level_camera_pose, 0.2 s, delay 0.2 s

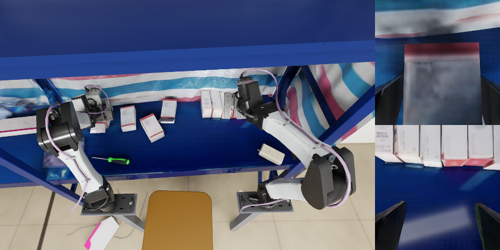R 208 682 532, -2 65 76, 100 -1 3, 87. L -439 828 635, 0 56 83, 100 -1 1, 87. Camera 848, -1 83 56, 100 1 0
R552670383498565576600499503087 L390707409500556583600499501087

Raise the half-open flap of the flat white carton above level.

R552670383498565576600500503087 L394704395505547588600498495087
